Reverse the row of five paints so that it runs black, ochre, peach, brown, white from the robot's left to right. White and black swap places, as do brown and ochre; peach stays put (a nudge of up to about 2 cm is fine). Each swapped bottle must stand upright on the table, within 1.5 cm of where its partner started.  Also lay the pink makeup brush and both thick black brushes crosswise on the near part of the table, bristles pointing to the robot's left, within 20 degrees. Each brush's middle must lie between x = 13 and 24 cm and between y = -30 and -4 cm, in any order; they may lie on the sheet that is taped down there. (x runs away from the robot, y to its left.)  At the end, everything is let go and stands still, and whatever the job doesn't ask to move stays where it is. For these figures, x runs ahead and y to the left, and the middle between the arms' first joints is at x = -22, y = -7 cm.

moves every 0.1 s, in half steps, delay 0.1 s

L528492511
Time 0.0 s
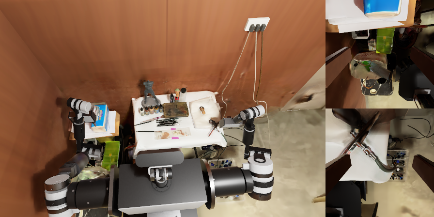C557 R608802405495597525600504506074e638803356 L373796407501600503600499507074e374791359

L553484522503500501500
L583478534505496501500
L609474542505494501500
L617476540501482502500
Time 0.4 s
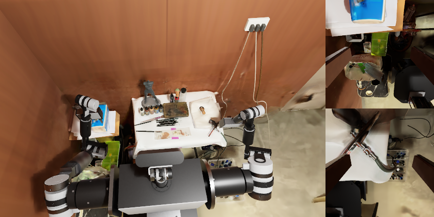C557 R608802405495597525600504506074e638803356 L387793413500600505600500510074e384788363

L619482536498470501500
L626490532496458498500
L625496526495448496500e585466510
L625500518495438496500e581468503
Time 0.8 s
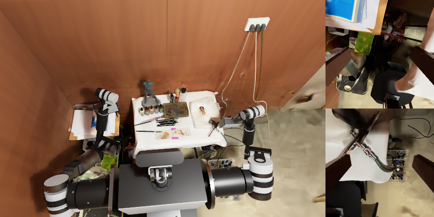C557 R608802405495597525600504506074e638803356 L414790420499600503593500537074e405781367

L618502514496428498500
L599504502497422499500
L585506491499418498500e509490504
L569508487499418498500
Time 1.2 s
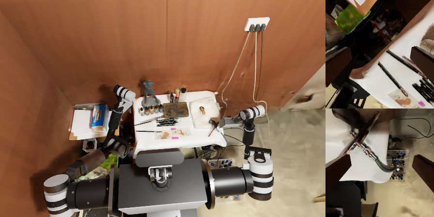C557 R608802405495597525600504506074e638803356 L437791422500600500556500583074e419776366

L558508484500416500500
L556510481500420500500
L550510482500426500500e493498504
L537506487500446500500e498498504
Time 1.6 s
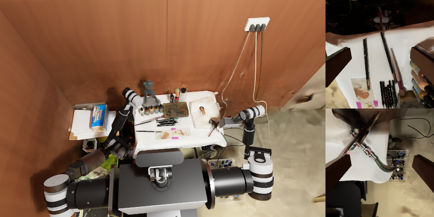C557 R608802405495597525600504506074e638803356 L450793418500600500495500600074e420776366

L521504492500464500500
L513502495500482500500
L504500500
hold
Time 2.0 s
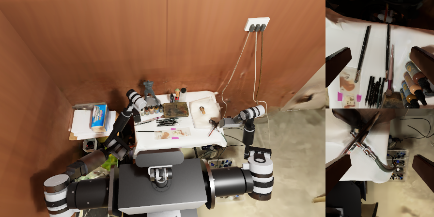C557 R608802405495597525600504506074e638803356 L455793417500600500472500596074e420776366

hold
hold
L500520504500500500493
L500542512500500500493
L499562517500502500486
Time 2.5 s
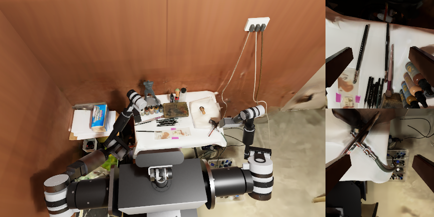C557 R608802405495597525600504506074e638803356 L455796418500600500472500596069e420777366

L498578520500502500486
L498564515498500501486
L497546511498500501486
L499522505500500500486
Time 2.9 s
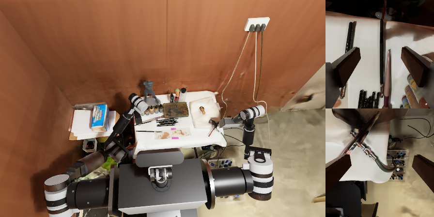C557 R608802405495597525600504506074e638803356 L455811422500600500473500596046e416782364

L497506499500500500486e489500504
L500500500500500500486e490498506
L498500501500500500486
L500500500500500500489
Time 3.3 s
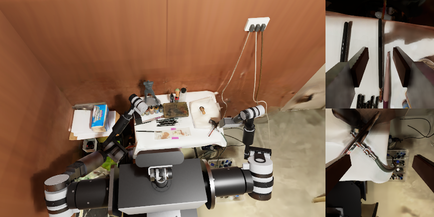C557 R608802405495597525600504506074e638803356 L455812422500600500473500596027e414782364

L500500500500500500494
hold
hold
hold
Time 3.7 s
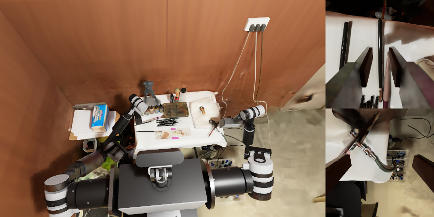C557 R608802405495597525600504506074e638803356 L455812422500600500473500596019e414782364

hold
L505514501
L511528503
L507528500
L504526500
L502524499
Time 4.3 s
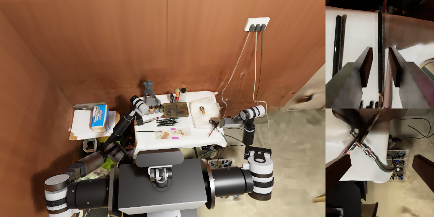C557 R608802405495597525600504506074e638803356 L457817422500600500473500596019e414784363

L499520498
L500512500500502500495e486500504
L500506500500502500495e485498506
L499504498498500501495
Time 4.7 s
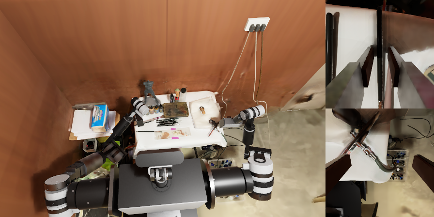C557 R608802405495597525600504506074e638803356 L457820422500600501473499596016e413785363

L498506497498500501495
L499502498500500500495
L500500500500500500495
L500496500500500500495
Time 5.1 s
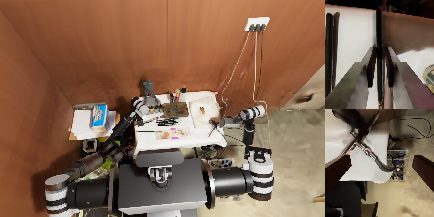C557 R608802405495597525600504506074e638803356 L456820423500600500473500596008e413785363

L500498500500502500495
L500500500500500500495
L500500500500500500495
L500500500500500500495
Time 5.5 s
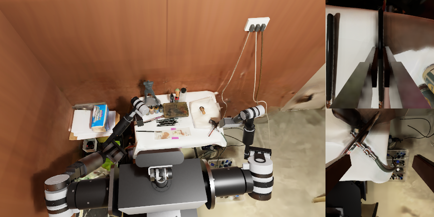C557 R608802405495597525600504506074e638803356 L457819422500600500473500596005e413784363

L500500500500500500495
L500478500500500500508
L499454498
L501446495500500500508
L502446492
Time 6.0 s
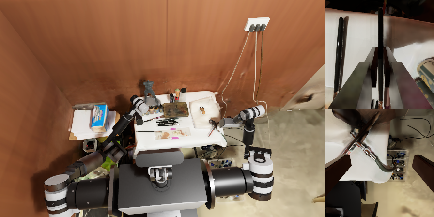C557 R608802405495597525600504506074e638803356 L456812421500600500473500596006e414782365

L502470496
L502492499
hold
hold
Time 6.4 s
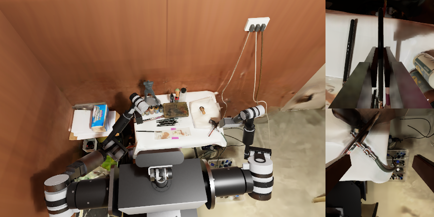C557 R608802405495597525600504506074e638803356 L456808421500600500473500596006e415780366

hold
L509500495500516500500
L514500489500530500500
L523498484500550500500
L533498478501568502500
L536498474501576502500e467474527
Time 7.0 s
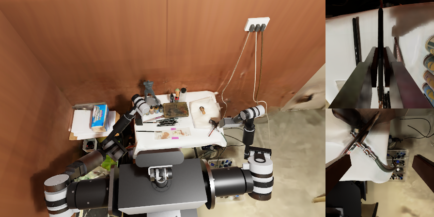C557 R608802405495597525600504506074e638803356 L461808418500600500505500600006e414779367

L537498473501580502500e465468530
L533498473502580503500
L537498473501580502500
L536498474501580502500
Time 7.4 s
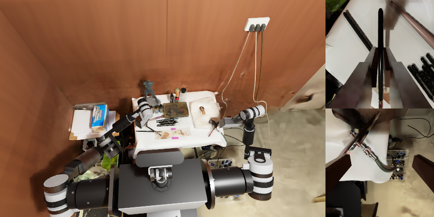C557 R608802405495597525600504506074e638803356 L470808412499600501562500578006e409774372

L537498473501582502500
L537498473503582501500
L537500473503580501500
L537502473501578502500e520496498
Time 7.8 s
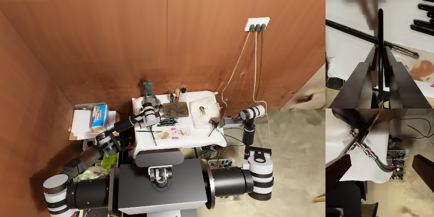C557 R608802405495597525600504506074e638803356 L478807406500600503597500525006e410770374

L539500472500580500500e525500495
L541502471500580500500
L537502473502580499500
L537504473502580499500e524502493
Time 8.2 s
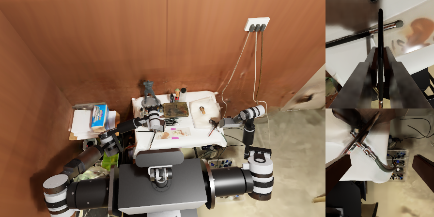C557 R608802405495597525600504506074e638803356 L487808399501600503593500463006e414768374

L537504473501580502500e533510485
L542506468500580500500
L541504471499580498500
L536506474500576500500e528504488
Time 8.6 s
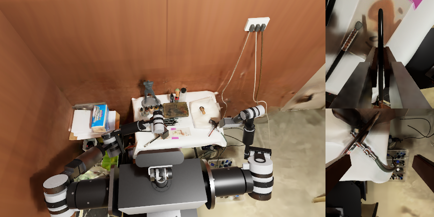C557 R608802405495597525600504506074e638803356 L496809393504600502553500415006e419768372

L534510475502572499500e535518477
L525530480499548498500
L513546490500524500500
L506540494500512500500e513540471
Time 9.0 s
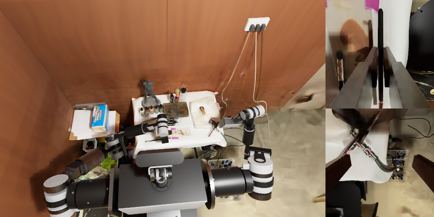C557 R608802405495597525600504506074e638803356 L502814389505600501511500401006e423770370

L502530496
L501518497500500500514
L499508498500500500514
Le507508491
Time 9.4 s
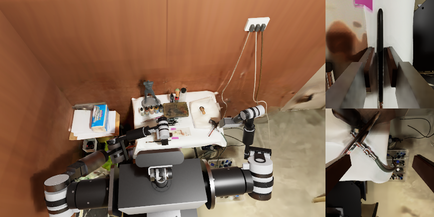C557 R608802405495597525600504506074e638803356 L503819388505600500508500400017e424775366

Le508506493
hold
hold
hold
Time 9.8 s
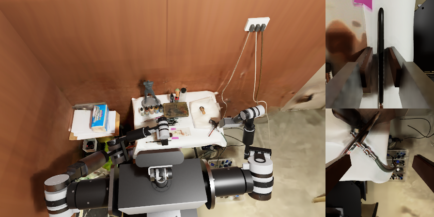C557 R608802405495597525600504506074e638803356 L503819388505600500508500400019e425776366

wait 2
L500476500
L500454500
L476452519501502502500
L450456537501504502500
L429480549499506503500
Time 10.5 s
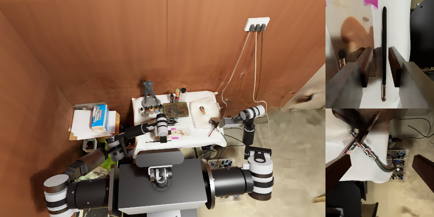C557 R608802405495597525600504506074e638803356 L499811390504600500506500400019e422771369

L414502559500508504500
L412506560500506504500e445514510
L416506555500506504500e453516503
L438506540
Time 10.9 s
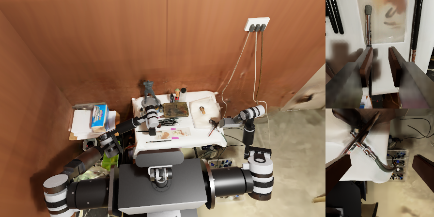C557 R608802405495597525600504506074e638803356 L481810402501600500500500400019e411771373

L456502528501502502500
L480502514
L495500503
hold
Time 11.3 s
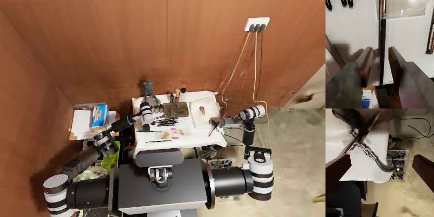C557 R608802405495597525600504506074e638803356 L473811407500600500499500400019e405772374

hold
L499514498500502500500
L500530496500504500500
L498530497
L499526498e509526483
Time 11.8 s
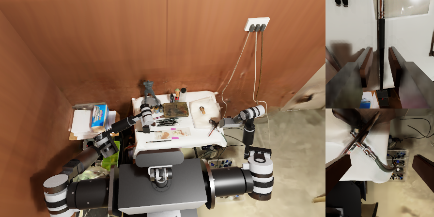C557 R608802405495597525600504506074e638803356 L473814407500600501497501400019e405774373

L499522498e512528481
L502522496
L500514500497502499495
L500506500498502501495
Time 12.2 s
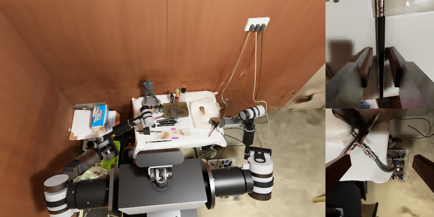C557 R608802405495597525600504506074e638803356 L473819407500600500497500400018e406778370

L500502500500500500495e508510493
L500500500500500500495e507510491
L501500497500500500495
L500500500500500500495
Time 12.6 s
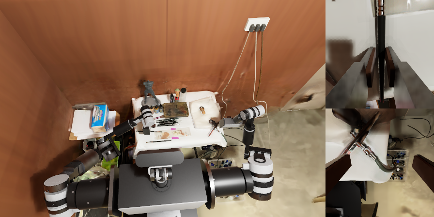C557 R608802405495597525600504506074e638803356 L473819407500600500496500400010e406779369

L500500500500500500495
L500500500500500500495
L500500500500500500495
L500500500500500500495
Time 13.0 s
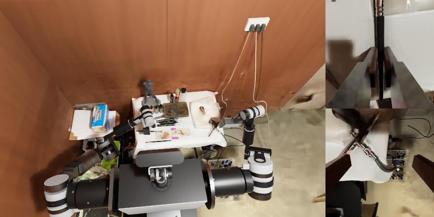C557 R608802405495597525600504506074e638803356 L473819407500600500496500400007e406778370

L499480498500500500508
L501458497
L501450495
L502450492502500499508
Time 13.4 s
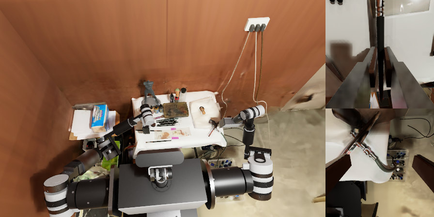C557 R608802405495597525600504506074e638803356 L473814406500600500496500400008e407777370

L502474496
L502494499
hold
hold
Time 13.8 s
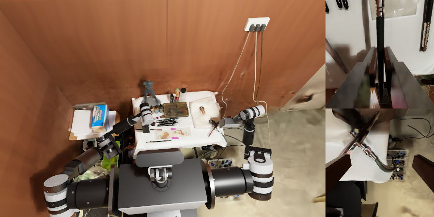C557 R608802405495597525600504506074e638803356 L473809405500600500496500400008e409775371

hold
L504500500500484500500
L509500499500468500500
L515498498500446500500
L521498497500430500500
L526500496499424498500
